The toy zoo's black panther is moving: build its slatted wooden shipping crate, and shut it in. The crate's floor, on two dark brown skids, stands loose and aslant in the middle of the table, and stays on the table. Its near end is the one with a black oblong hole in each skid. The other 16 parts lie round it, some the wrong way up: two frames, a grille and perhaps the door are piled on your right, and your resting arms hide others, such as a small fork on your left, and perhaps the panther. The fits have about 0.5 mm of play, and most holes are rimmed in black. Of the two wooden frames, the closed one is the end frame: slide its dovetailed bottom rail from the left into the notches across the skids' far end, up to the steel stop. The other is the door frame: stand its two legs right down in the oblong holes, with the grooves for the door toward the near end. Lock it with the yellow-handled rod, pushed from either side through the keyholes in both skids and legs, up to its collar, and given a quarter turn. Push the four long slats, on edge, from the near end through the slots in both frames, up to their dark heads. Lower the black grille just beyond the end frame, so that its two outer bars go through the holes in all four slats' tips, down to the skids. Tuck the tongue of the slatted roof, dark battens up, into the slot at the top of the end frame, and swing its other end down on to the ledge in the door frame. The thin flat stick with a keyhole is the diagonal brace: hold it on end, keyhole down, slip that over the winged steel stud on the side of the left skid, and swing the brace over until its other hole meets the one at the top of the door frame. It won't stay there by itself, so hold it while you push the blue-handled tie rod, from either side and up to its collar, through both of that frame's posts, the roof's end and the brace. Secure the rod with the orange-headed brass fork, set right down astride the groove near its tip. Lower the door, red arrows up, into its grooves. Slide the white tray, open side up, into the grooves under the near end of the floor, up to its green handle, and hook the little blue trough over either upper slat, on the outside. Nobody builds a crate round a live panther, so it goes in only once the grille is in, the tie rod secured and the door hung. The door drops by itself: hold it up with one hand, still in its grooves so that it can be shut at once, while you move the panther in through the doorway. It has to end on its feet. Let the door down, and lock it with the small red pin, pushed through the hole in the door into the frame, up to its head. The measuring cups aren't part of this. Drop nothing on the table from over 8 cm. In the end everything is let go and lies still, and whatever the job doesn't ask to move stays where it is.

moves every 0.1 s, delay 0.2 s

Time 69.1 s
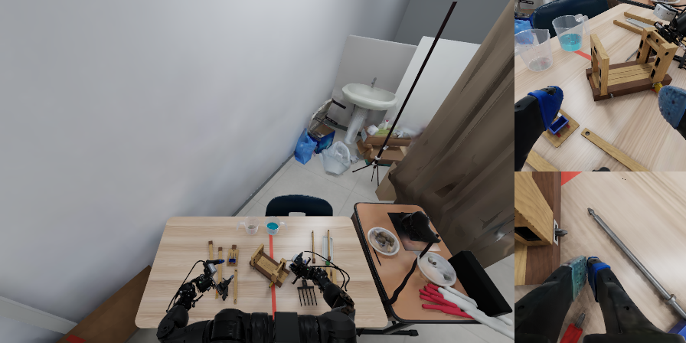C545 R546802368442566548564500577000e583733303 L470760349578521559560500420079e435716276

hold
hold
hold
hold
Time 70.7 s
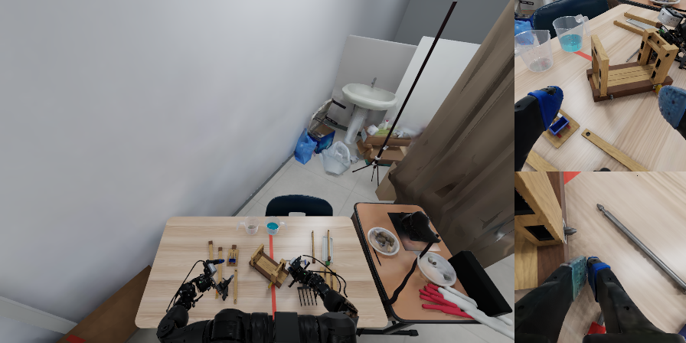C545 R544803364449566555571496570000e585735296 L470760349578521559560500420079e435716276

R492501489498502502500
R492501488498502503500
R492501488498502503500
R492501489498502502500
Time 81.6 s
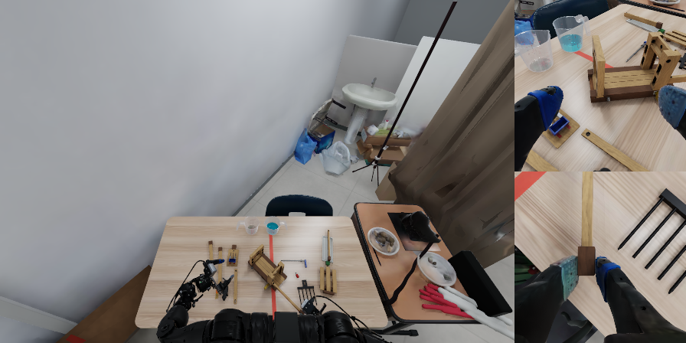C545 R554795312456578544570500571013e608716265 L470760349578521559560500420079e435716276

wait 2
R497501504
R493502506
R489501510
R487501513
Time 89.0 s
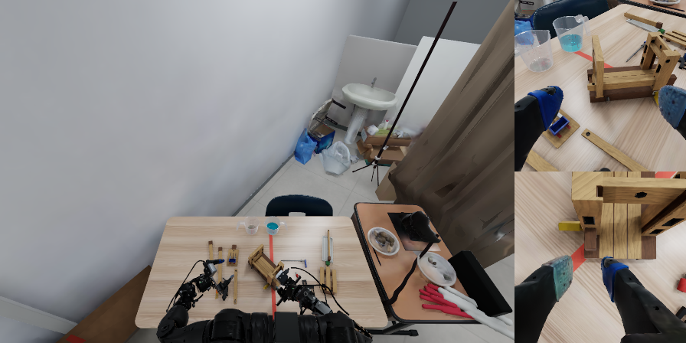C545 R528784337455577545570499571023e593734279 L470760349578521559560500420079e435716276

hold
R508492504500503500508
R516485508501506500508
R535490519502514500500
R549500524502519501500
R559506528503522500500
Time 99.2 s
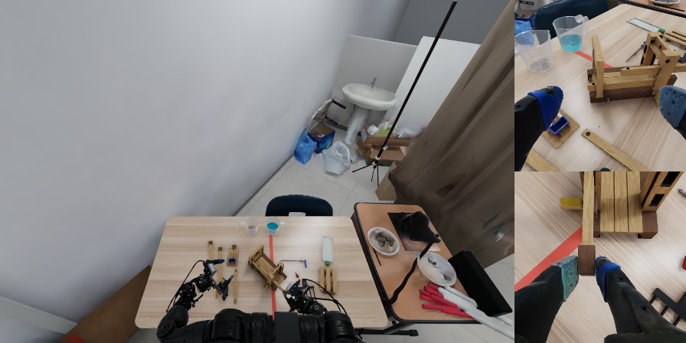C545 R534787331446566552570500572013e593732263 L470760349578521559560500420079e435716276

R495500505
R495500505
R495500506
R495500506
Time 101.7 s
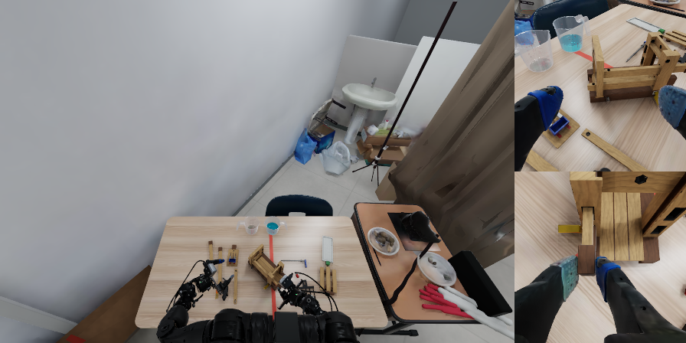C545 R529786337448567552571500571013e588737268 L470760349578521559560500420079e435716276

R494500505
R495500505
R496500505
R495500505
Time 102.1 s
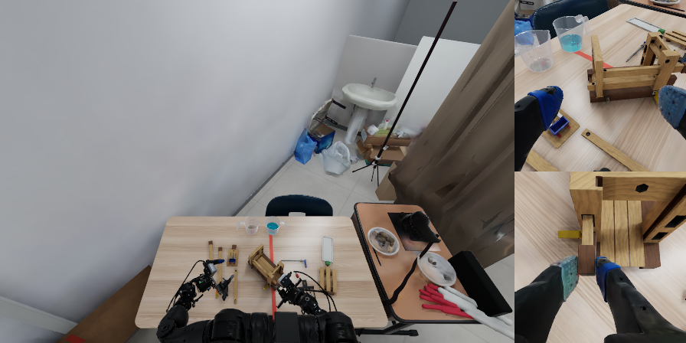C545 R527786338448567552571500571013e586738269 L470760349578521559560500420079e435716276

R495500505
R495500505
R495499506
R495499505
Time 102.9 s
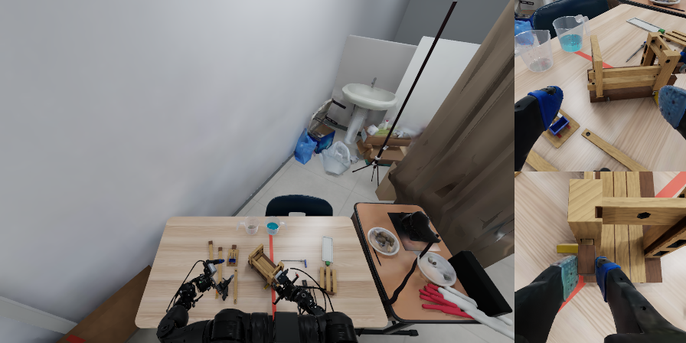C545 R523786342447567552571500571013e583740272 L470760349578521559560500420079e435716276

hold
R500500500
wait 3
R500500500500500500514
R500500500500500500511
R500500500500500500508
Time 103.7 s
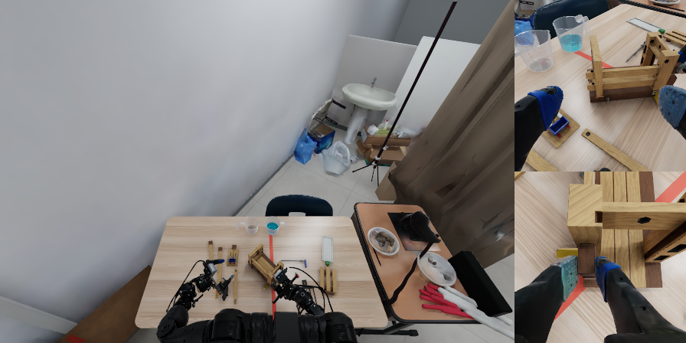C545 R523786342447567552571500571015e583740273 L470760349578521559560500420079e435716276

hold
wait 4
R506491494
R513482487
R517476485
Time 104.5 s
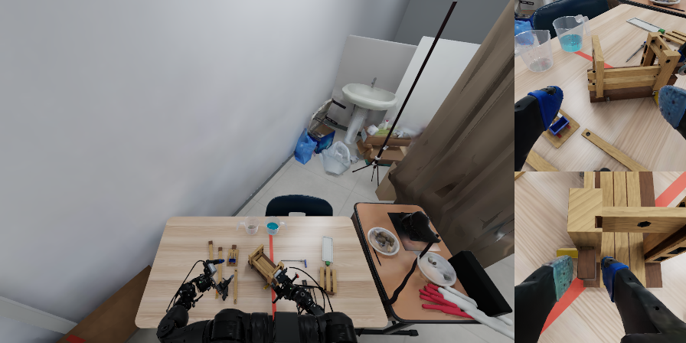C545 R523785342447567553570500571023e584739272 L470760349578521559560500420079e435716276

R517475486
R510483492
R504494497
R502500499
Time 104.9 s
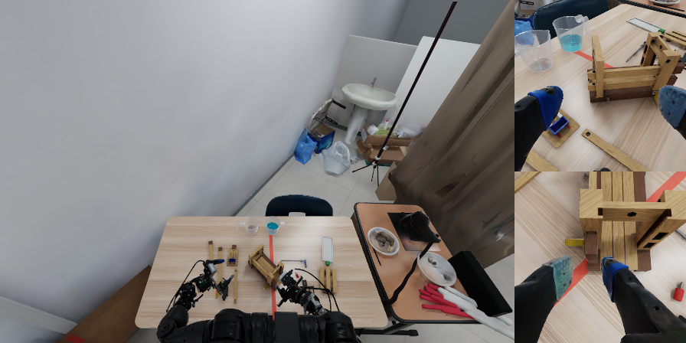C545 R528776337447566553570500571023e589736268 L470760349578521559560500420079e435716276

R502501499
R502501499
R502501499
hold
hold
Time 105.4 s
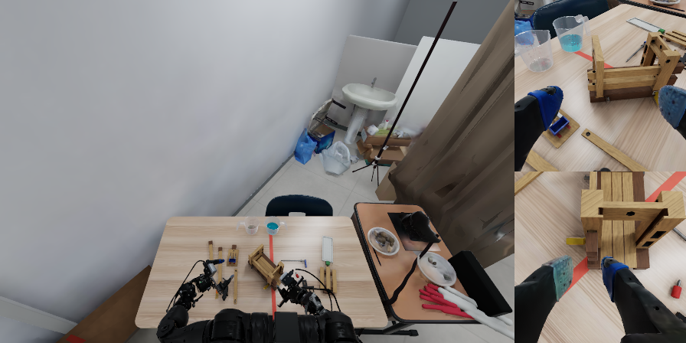C545 R528776337447567553570500571023e590736267 L470760349578521559560500420079e435716276

hold
hold
R508490497501500501540 L496506505496494502460
R515480495502500502540 L492513509492488504460
R532479496506499505540 L489521512488482505470
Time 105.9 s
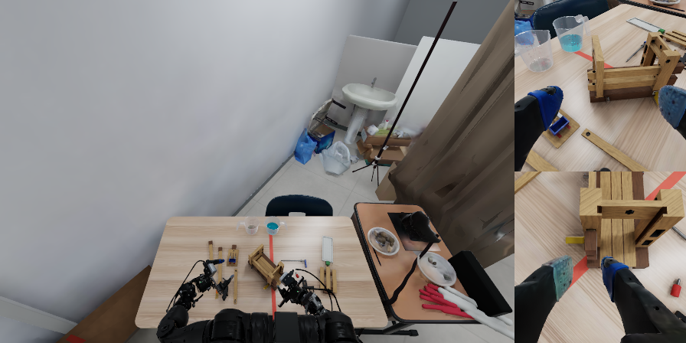C545 R530775336447566553571500571037e593733266 L469761351576522561563499422065e435716276

R544481498509497509523 L486527515486478506490
R556488500509497509511 L485529516485476506500e501503501
R559491501510498510500 L486529516484475505500e504508503
R562493500510499510500 L487530515484476506500
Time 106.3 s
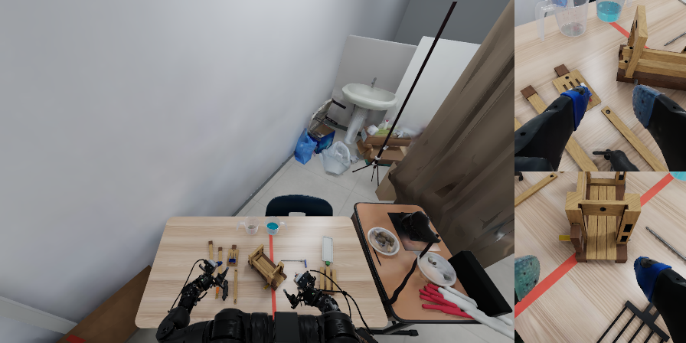C545 R545766335437552558568501574079e602722262 L462771357551541576585493447036e435717275

R562494499509499510500 L487528518485475506500
R558495500508499509500 L487527520486475505500
R554495501507499508500 L488527520486475505500
R541497501505500506500e505496514 L487530518486477505500
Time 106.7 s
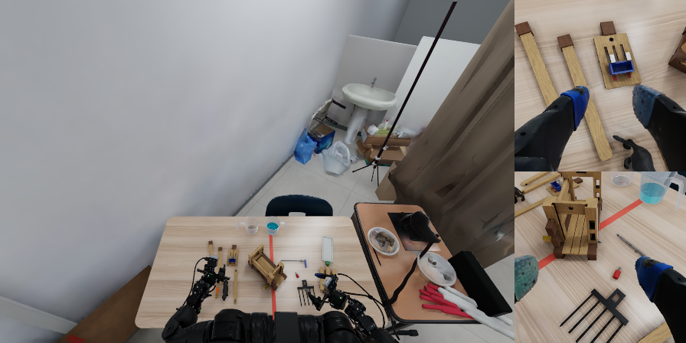C545 R567761335428531562565502576080e609712262 L455783363517563576598495482036e440723279

R531497503505501503500e505496515 L489530519488480504500
R515501500 L492526516493487502500
R506503500 L497522512497495501500
L498514505
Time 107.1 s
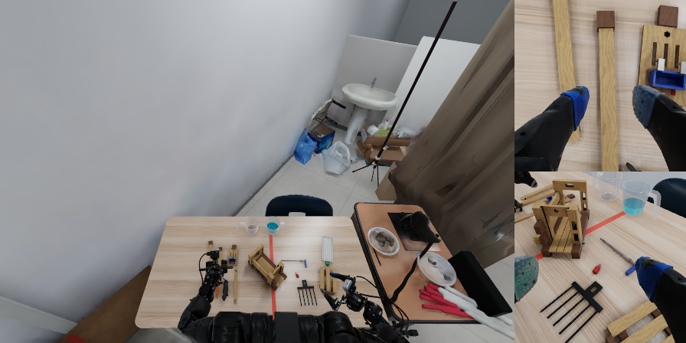C545 R580760335427523564566500575080e610710265 L450795370493575566599499511036e447731287

Re503496506 L501505502
Re503496506 L502500501
L503500501
L502500501
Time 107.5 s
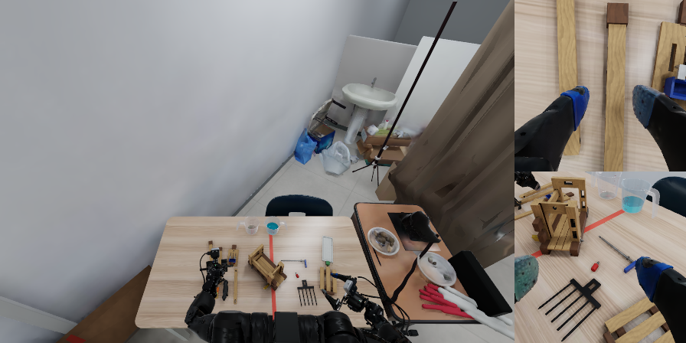C545 R580760335426523563565500576080e611710266 L449798370491576565599501513036e451733290

L502500501
L502500501
hold
hold
hold
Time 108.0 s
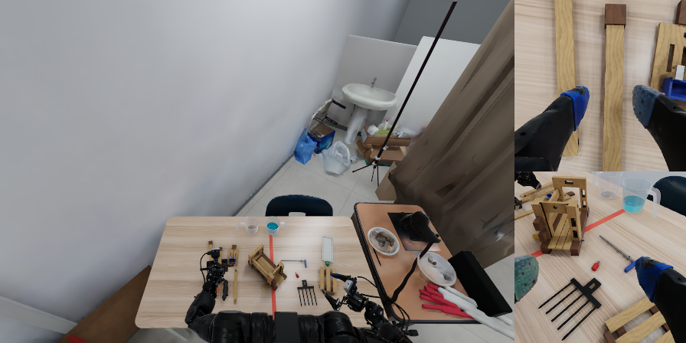C545 R580760335426523563565500576080e611709266 L449798371491576565599500513036e451733290

hold
L501505502
L501509505
L502511505
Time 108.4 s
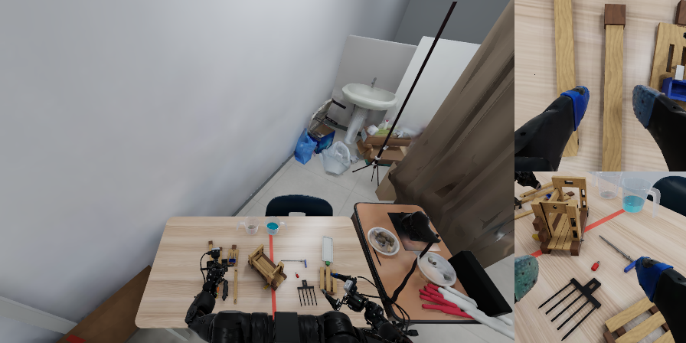C545 R580760335426523563565500576080e611709266 L449799371491575565599501513036e451733291

L500509504
L499505501
L499504501
L499505502
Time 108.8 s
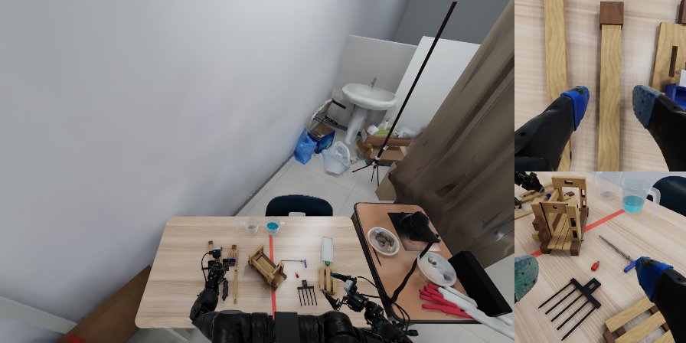C545 R580760335426523563565500576080e611709266 L450802373491576565599500513036e454734294

L500507503
L499507503
L499505502500500500463
L499502500500500500463
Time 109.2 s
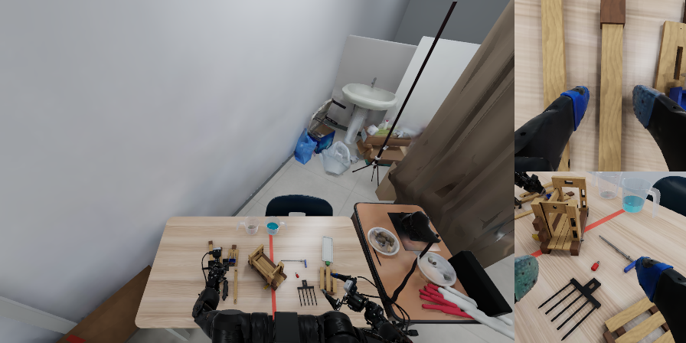C545 R580760335426523563565500576080e611709266 L450804374492576565599500513036e456734296

L500501499499500500478
L500501498499500500483
L500501499500500500483
L499501499499500500483
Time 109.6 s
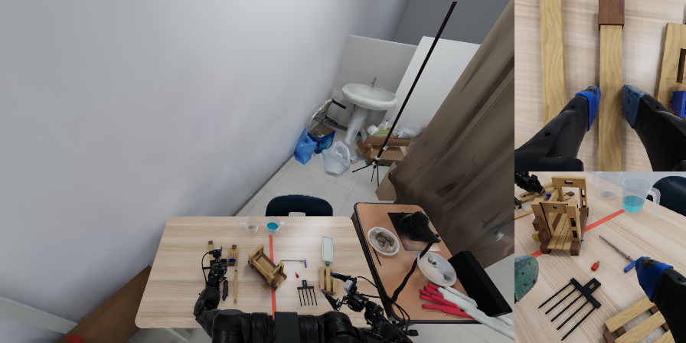C545 R580760335426523563565500576080e611709266 L450804374492575565599500512017e457734297

hold
hold
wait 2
R486497500497498498460 L501485499501501500490
R472495500494497496460 L502470498502502501490
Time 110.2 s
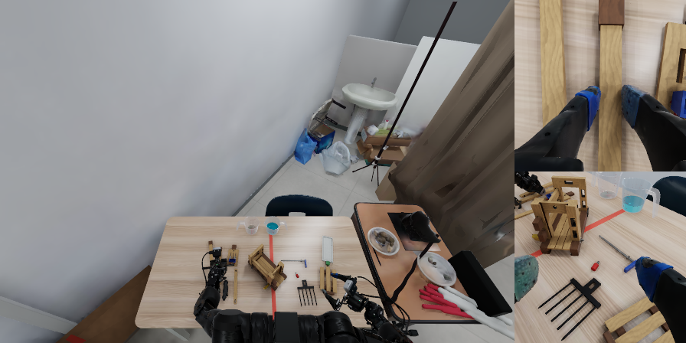C545 R580760335426523563565500576080e612708267 L450804374492575565599500512017e455734295

R453490498491494494466 L512461496512511506490
R443489497489492492485 L522460492519519510490
R436485496489491492494 L530467486521524511490
R435484496490492491500e499507508 L530470486521525512490
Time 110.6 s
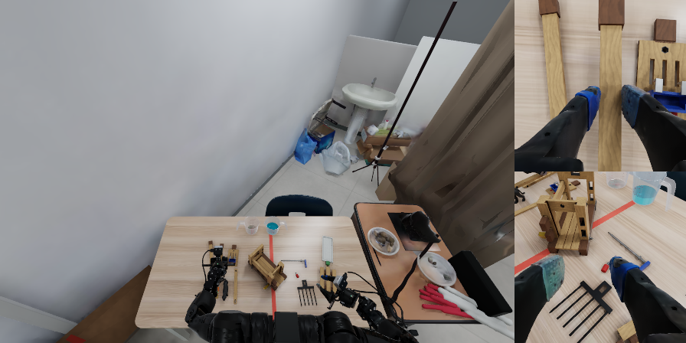C545 R566758336426538556562504579033e613705268 L455791373497566575600507497017e449731289

R435483498491492492500 L528474484521524512490
R434484498490492493500 L529475485521524512490
R438488502492493495500 L528478484521524512490
R443492504495493497500 L527479485521524512490
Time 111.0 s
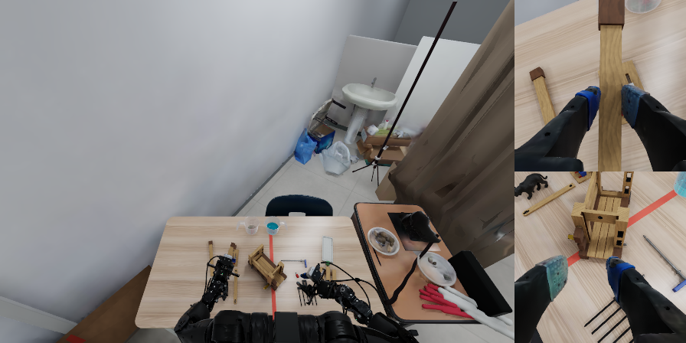C545 R542755335430559541556509582032e610711273 L467779369518540590590530469017e443728281

R459501506498496499500 L526482485521523513490
R473507508 L525484485521523513490
R489509505 L525487485521523512490
R495503501 L524487487522523512490
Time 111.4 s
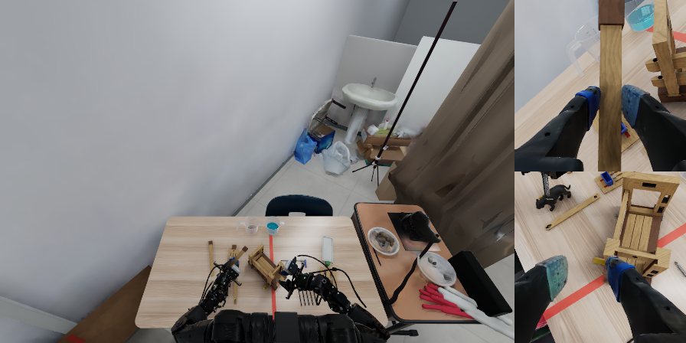C545 R525755338429562534551511585032e602726281 L479771363545517588568557454017e442726280

L525488489523523512490
L527489489522524512490
L527491488522524512490
L526491489523523512490e509506512
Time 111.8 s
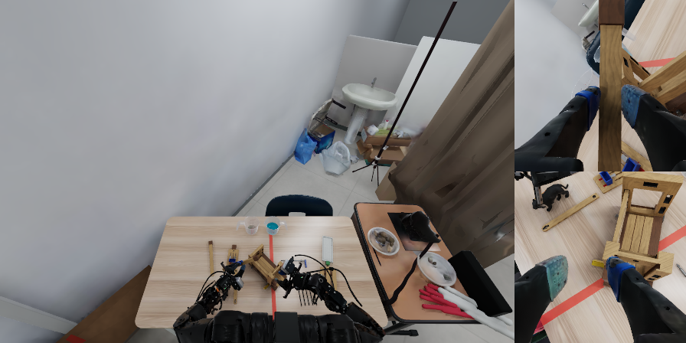C545 R524756338429562534551512585031e600728282 L490767357572503570539581456017e443727283

L525492489521522511490
L523490491520520509490
L517491495516515507490
L514495494511512505490
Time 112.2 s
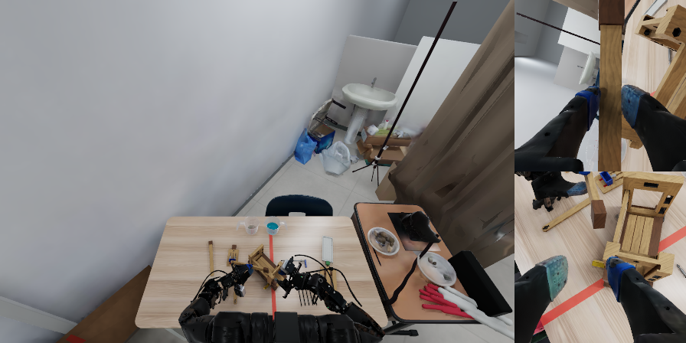C545 R524756338429562534551512585031e600728282 L500763352590500544512596475017e446729288

L507497497506506502490
L503497500503502500490
L501499499
L501498499
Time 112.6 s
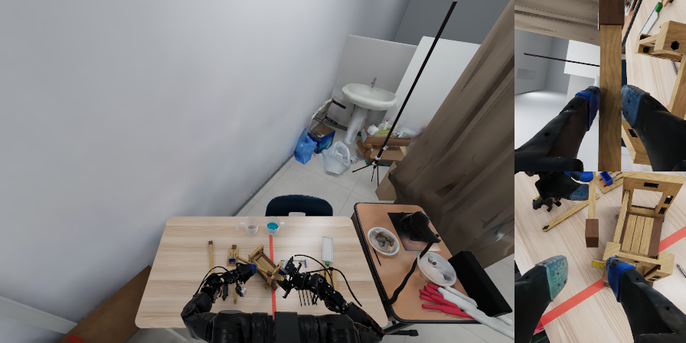C545 R524756338429562534551512585031e600728282 L504763350594501535506598482017e447729291

L501498500
hold
hold
hold
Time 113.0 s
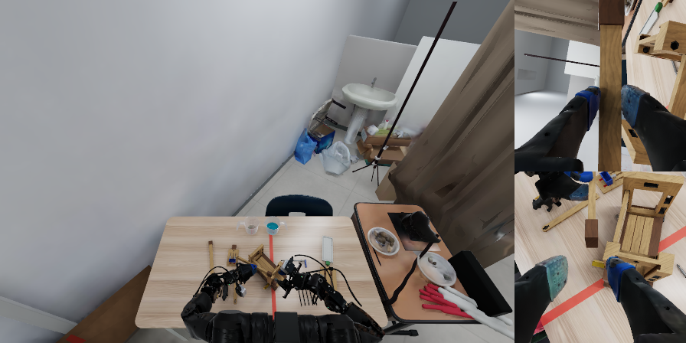C545 R524756338429562534551511585031e599728282 L504762350594500534506598483017e447729291

hold
R494504504
R489508507500499500500
R491508505
R494507504
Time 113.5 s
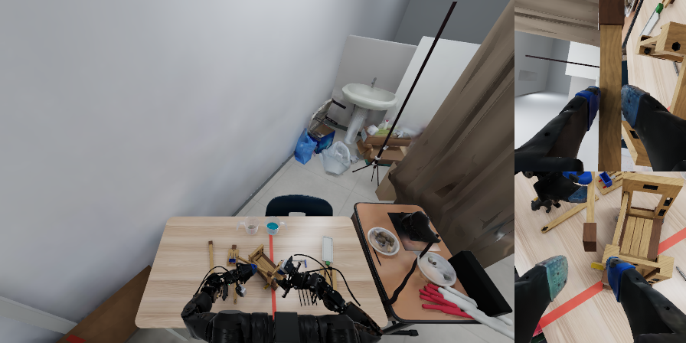C545 R522757340429562534551511585031e598729283 L504762350594500534506598483017e447729291

R493507503
R493506503
R495505502
R495504502
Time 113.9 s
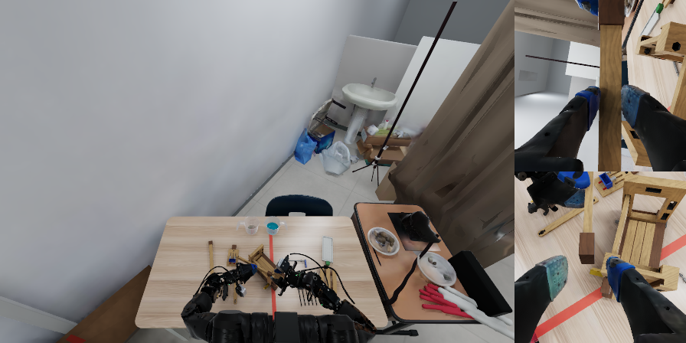C545 R519759341429562534550511586031e595732285 L504762350594500534506598483017e447729291

R495505502
R494505502
R496505502
R497503501499499500469
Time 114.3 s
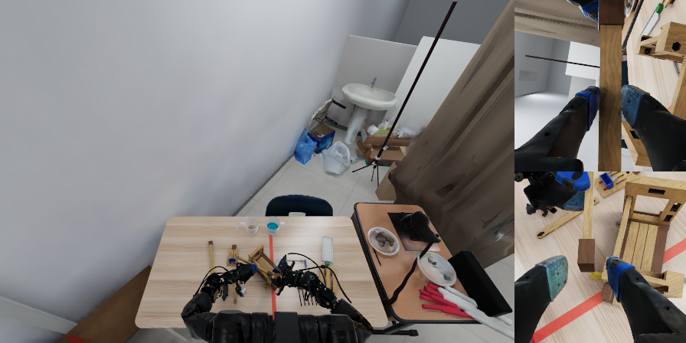C545 R517761342429562534551511586031e593733286 L504762350594500534506598483017e447729291

R499501501500499500469
R499500500500500500484
R500501500500500500488
R500500500500500500488
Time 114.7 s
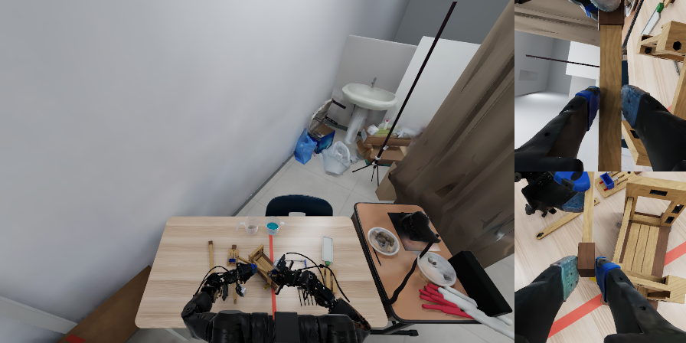C545 R517762342429562533550511586013e592733287 L504762350594500534506598484018e447729291

R500500500500500500488
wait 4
L500501499500500500522
L500501499500500500522
L500500500500500500518
hold
hold
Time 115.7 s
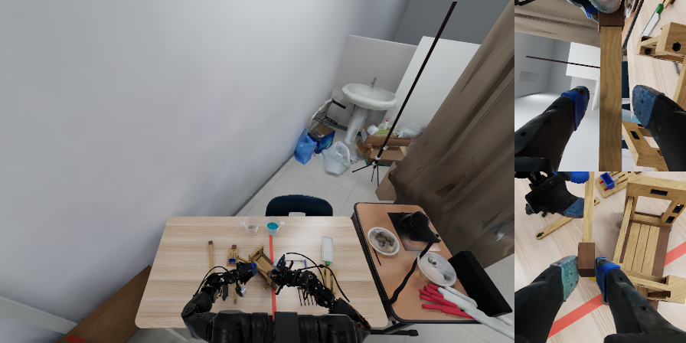C545 R516762342429562533550511586013e592733287 L504762350594500534506599484038e447729291

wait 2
L490500497
L482500494
L478501494
L484502496
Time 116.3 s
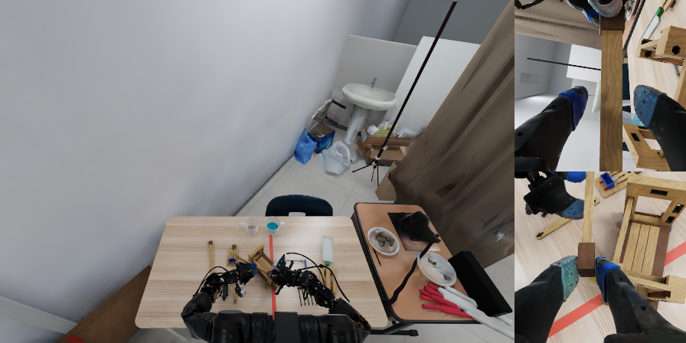C545 R516762342429562533550511586013e592733287 L502761349595499532507599484038e446729291

L488501497
L488500497
L486501497e499502492
L488501497e500503492
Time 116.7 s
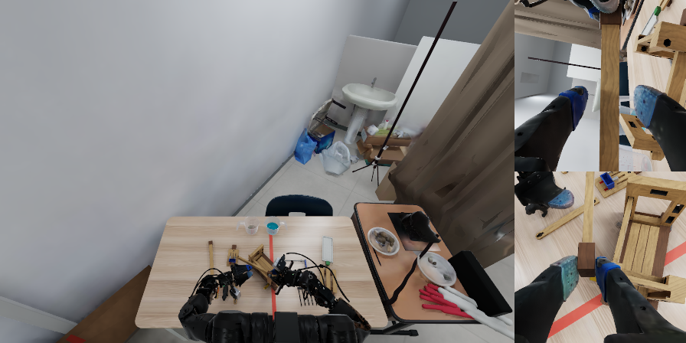C545 R516762342429562533550511586013e592733287 L497762347595499533506599484038e445728289

L490500499
L492501498
L491501497
L492501498
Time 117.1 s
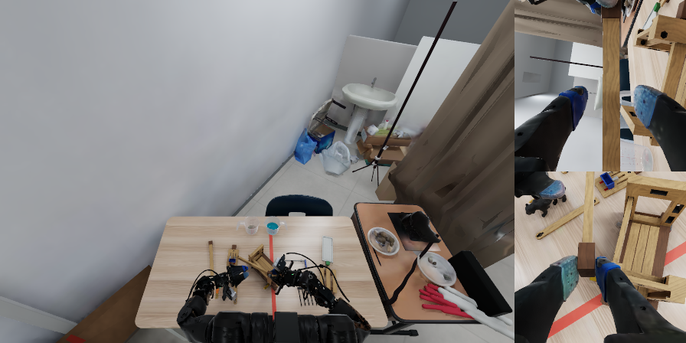C545 R516762342429562533550511586013e592733287 L493762346594499533506599485038e444728287

L494500499
L496500500
L497500500
L497500500
